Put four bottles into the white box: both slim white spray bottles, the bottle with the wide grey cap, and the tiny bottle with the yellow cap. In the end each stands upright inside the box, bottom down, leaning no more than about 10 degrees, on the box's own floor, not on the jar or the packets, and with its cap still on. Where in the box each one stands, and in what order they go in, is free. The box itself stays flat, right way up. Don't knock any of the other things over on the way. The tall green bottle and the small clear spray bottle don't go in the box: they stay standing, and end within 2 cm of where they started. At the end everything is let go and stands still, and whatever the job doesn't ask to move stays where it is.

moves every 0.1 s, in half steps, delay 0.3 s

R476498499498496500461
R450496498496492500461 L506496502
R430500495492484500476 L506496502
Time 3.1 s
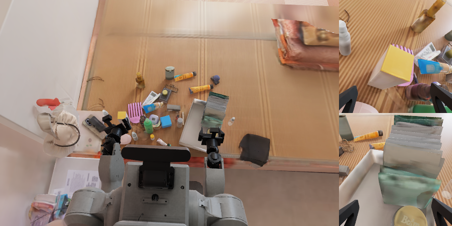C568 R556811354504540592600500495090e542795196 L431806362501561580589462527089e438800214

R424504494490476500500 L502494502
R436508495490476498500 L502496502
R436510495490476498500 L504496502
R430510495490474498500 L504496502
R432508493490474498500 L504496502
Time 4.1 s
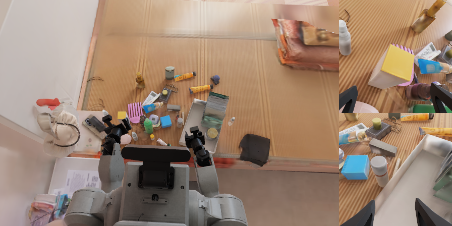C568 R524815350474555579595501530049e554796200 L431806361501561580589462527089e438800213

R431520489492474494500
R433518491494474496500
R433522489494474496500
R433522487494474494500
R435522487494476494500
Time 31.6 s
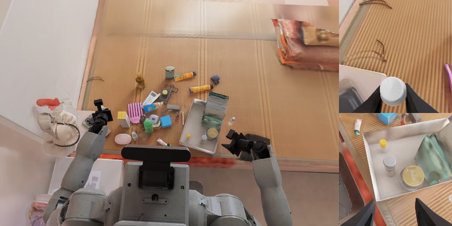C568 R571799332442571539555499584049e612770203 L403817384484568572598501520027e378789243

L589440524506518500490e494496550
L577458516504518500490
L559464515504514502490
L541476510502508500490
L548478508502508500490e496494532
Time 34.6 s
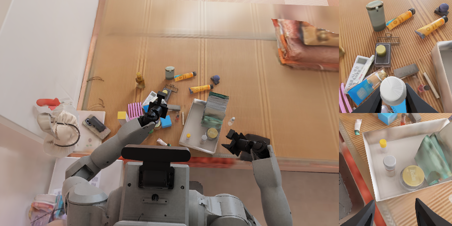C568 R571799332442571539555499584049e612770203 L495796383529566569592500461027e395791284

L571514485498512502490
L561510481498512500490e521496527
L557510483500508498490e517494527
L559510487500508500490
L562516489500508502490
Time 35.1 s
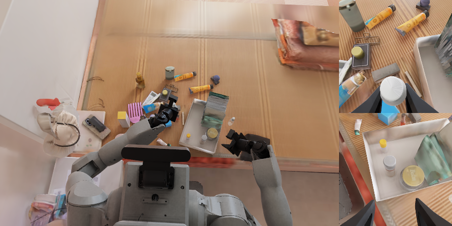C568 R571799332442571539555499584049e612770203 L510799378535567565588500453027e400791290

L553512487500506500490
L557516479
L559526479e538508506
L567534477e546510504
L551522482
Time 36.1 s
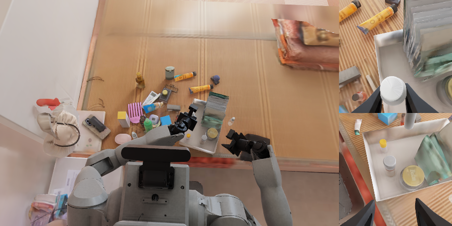C568 R571799332442571539555499584049e612770203 L533811372537566565586502449027e415794293

L518534495e519514477
L510540498e517514475
L510538490
L513528485
L510518494
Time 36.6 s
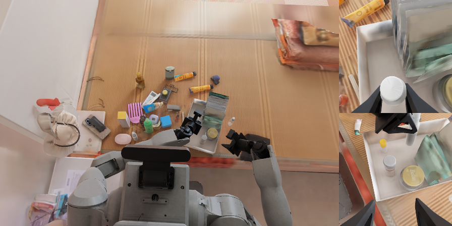C568 R571799332442571539555499584049e612770203 L538821371537566565586502449027e420795291

L506512498
L504512500e509508482
L504514498e511510479
L506516492
L508518490
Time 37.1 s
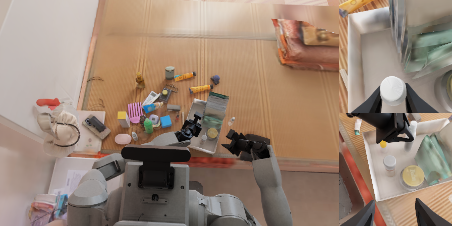C568 R571799332442571539555499584049e612770203 L539826369538566564586501448027e421797288

L506516494
L506510496
L504504498
L506502498
L506500496
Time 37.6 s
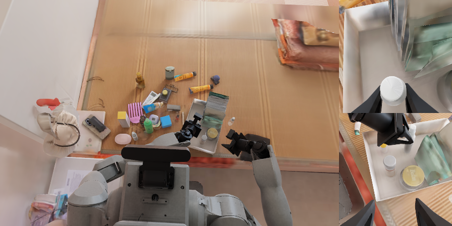C568 R571799332442571539555499584049e612770203 L539830369537567564586501449027e422798286

L506500496
L504500498
L504500496
L506500496e508504490
L504502498
L504502496
L504502496
L504502496
L504502496
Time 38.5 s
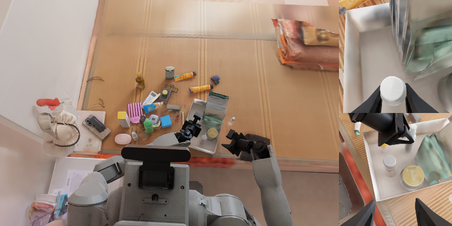C568 R571799332442571539555499584049e612770203 L540829369538567564586501449027e422798285

L504500496
L504500498
hold
hold
hold
hold
L500500498500502500519
L500500498500502500519
L498502500500500500517
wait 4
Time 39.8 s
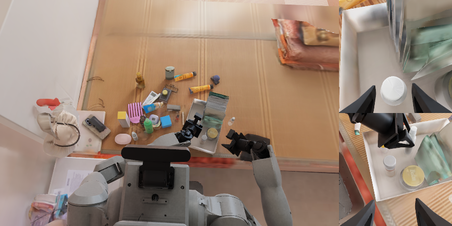C568 R571799332442571539555499584049e612770203 L540829368538567564586500448044e422798285

L489486486
L481470471
L466462458498502500511
L448472458498500500511
L451486474500500502507e464506460
L447496477e462506458
L437500473498498500500
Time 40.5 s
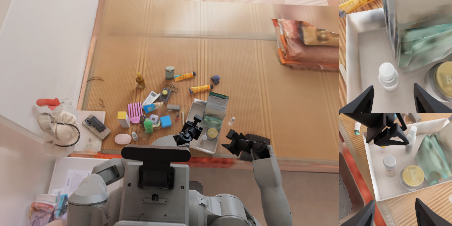C568 R571799332442571539555499584049e612770203 L536821362540566564585499448054e418799281

L432496467
L443504479
L439504485498496502500
L435500481500494502500e454494456
L429496475500494500500e447492448
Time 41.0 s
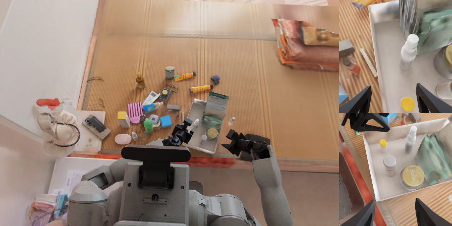C568 R571799332442571539555499584049e612770203 L522819356538566564586500448055e406799272

L451504474
L445508477498494502500
L435502479498492500500
L427496478500492498500
L443504481e464488454
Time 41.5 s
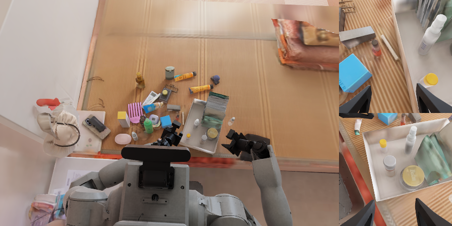C568 R571799332442571539555499584049e612770203 L508819353535567566588501452055e395796263

L443506481498494502500e473492447
L439504475498490500500
L436500465498490500500
L447506477498492502500
L441504485498490502500e479488447
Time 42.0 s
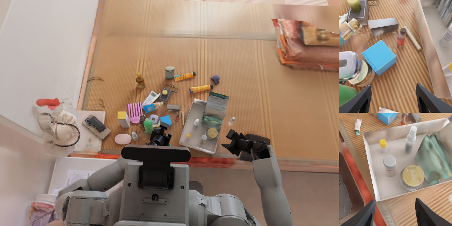C568 R571799332442571539555499584049e612770203 L493817349531566569591500459055e385793253

L435498483500486500500e483488435
L428498469498484500500
L458508464496492498500
L451508474496490500500e489486442
L433498485500482500500e497488430
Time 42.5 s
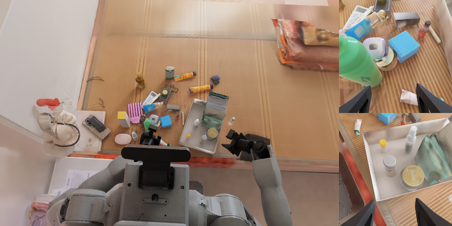C568 R571799332442571539555499584049e612770203 L477816345522566572595501470055e379789241

L423498476498478502500
L458508466496488498500
L461506474496490498500e509490435
L449500484498488500500e519492429
L441504483498484502500
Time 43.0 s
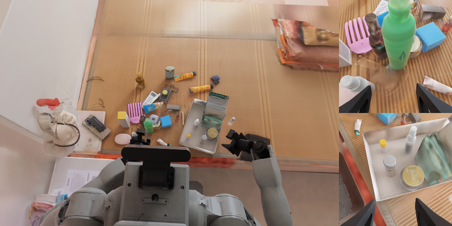C568 R571799332442571539555499584049e612770203 L462816340513567573598501482055e376785227

L473512471496490496500
L481506483498494498500e524498455
L478500495e530504457
L486504495498496498500
L492510490
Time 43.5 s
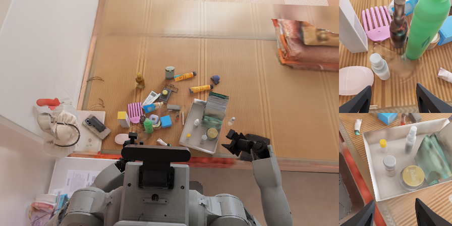C568 R571799332442571539555499584049e612770203 L451816338506566575600502491055e377783216

L486506495498498500500
L482502497e515500477
L490502496e523504475
L496508498
L504512500
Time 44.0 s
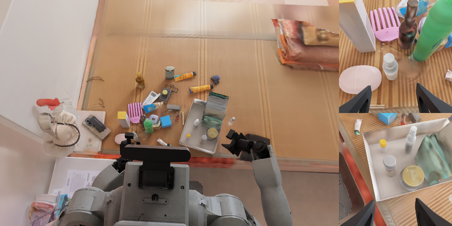C568 R571799332442571539555499584049e612770203 L447816338505566575600501492055e380783210

L496508504
L496504502
Le510504496
Le510504496
hold
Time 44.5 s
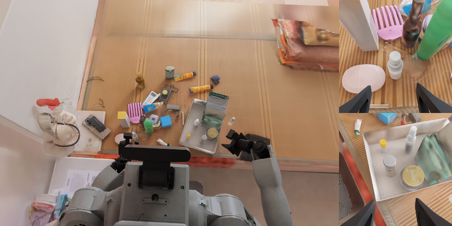C568 R571799332442571539555499584049e612770203 L446817338504567574600501493055e382783208

hold
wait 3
L507514514
L511526527
L510536542
L504534550e528530535
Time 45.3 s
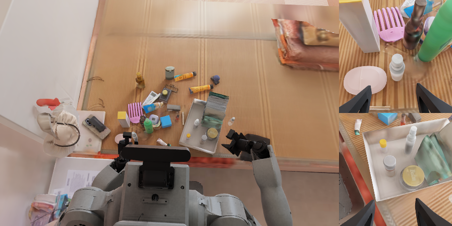C568 R571799332442571539555499584049e612770203 L446818339504567574600501493055e384784209

L502530544e523524529
L504524532
L501514522
L501508518
L501504514
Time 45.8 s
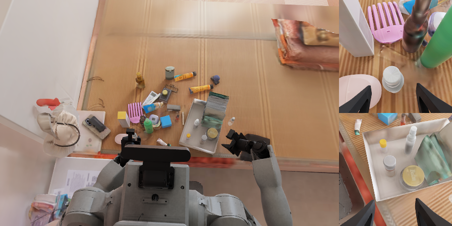C568 R571799332442571539555499584049e612770203 L448828347504568573600502493055e388789214

L501504512
L500500508502498500460
L500498504502498500460
L502498502502500498460
L500498502500500498474
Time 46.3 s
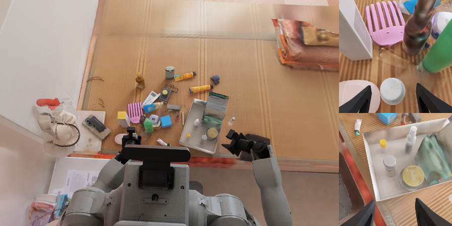C568 R571799332442571539555499584049e612770203 L448829349504568574600502493041e389790217

L498498504500500500474
L500498504500500500473
L498474502
L498450502
L518438497504502500490
